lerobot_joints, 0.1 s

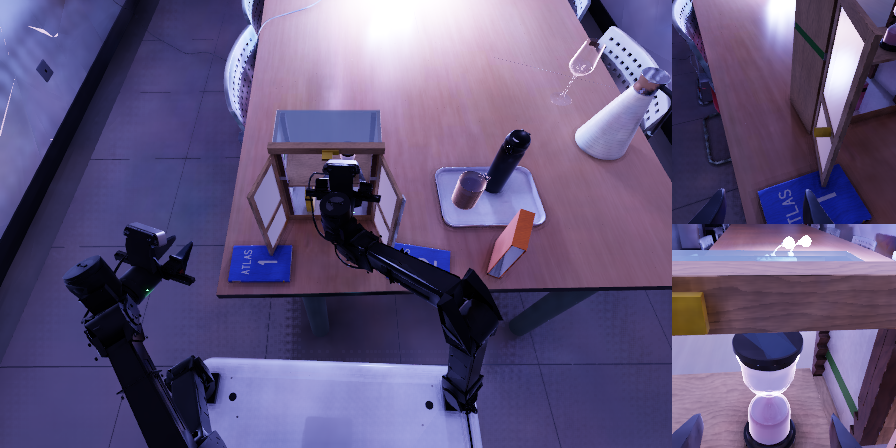R joints 45 105 76 22 51 5, 459 -33 260, 99 -9 -10, -9 -100 -1, 61. L joints 37 41 56 -46 51 26, 240 308 293, 89 -30 -34, -32 -95 -1, 38. Camera -100 -38 962, 51 3 -86, 3 -100 -2
{"right_j1.pos": 45.2, "right_j2.pos": 104.6, "right_j3.pos": 75.9, "right_j4.pos": 22.4, "right_j5.pos": 50.5, "right_j6.pos": 4.9, "right_grip.pos": 70, "left_j1.pos": 36.8, "left_j2.pos": 40.9, "left_j3.pos": 56.1, "left_j4.pos": -46.2, "left_j5.pos": 50.8, "left_j6.pos": 26.4, "left_grip.pos": 43}

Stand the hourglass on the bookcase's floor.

{"right_j1.pos": 43.0, "right_j2.pos": 107.5, "right_j3.pos": 79.3, "right_j4.pos": 22.3, "right_j5.pos": 47.8, "right_j6.pos": 4.5, "right_grip.pos": 71, "left_j1.pos": 36.8, "left_j2.pos": 40.9, "left_j3.pos": 56.1, "left_j4.pos": -46.2, "left_j5.pos": 50.8, "left_j6.pos": 26.4, "left_grip.pos": 43}
